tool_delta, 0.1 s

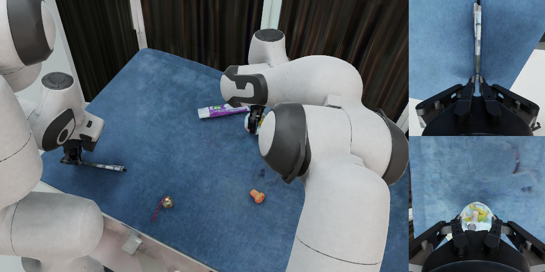R 158 935 772, 1 100 0, -36 0 -93, 57. L -372 963 657, -12 99 2, -18 0 -98, 9. Camera 986, 0 79 61, 100 0 0

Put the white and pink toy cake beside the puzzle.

R503515481499499500460 L500500500500500500491
